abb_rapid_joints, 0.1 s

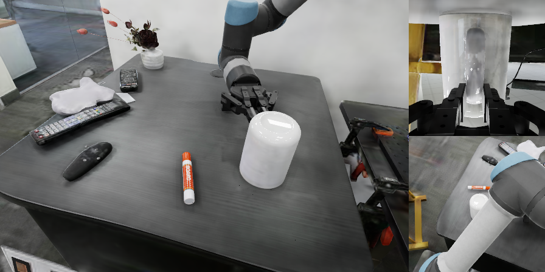R joints -212 -45 94 -52 -51 2, 469 49 83, -32 95 -4, -95 -32 1, 16. Camera 503 454 347, 14 -76 -63, -98 -21 4
MoveAbsJ [-211.9,-45.1,93.8,-51.5,-50.8,2.0], vmax, fine, tool0;
g_MoveTo 15.7;

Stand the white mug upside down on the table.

MoveAbsJ [-212.0,-45.2,93.9,-51.6,-50.8,2.0], vmax, fine, tool0;
g_MoveTo 4.3;
